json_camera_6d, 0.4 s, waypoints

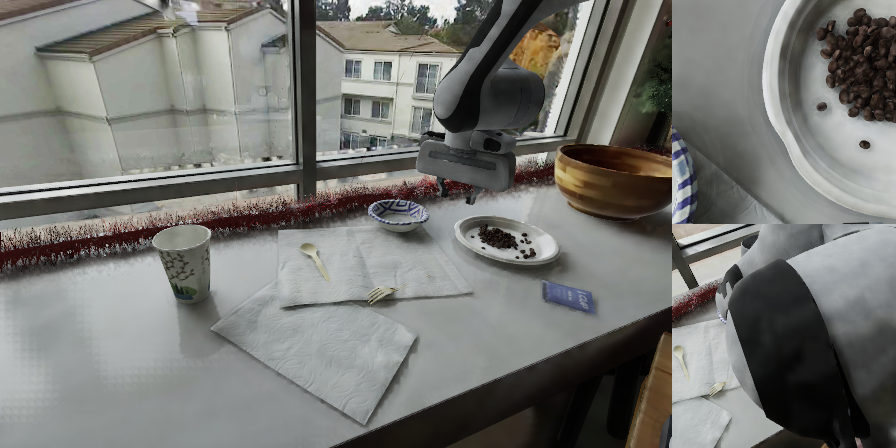R 265 -62 764, -2 90 44, 76 30 -57, 47. Camera 405, 2 -89 -46
{"arm": {"position": [0.265, -0.062, 0.764], "rotation": [0.647, -0.324, 0.690, 0.762, 0.298, -0.574], "gripper": 0.047}}

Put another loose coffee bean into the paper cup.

{"arm": {"position": [0.341, -0.045, 0.736], "rotation": [0.849, -0.223, 0.479, 0.528, 0.398, -0.751], "gripper": 0.046}}
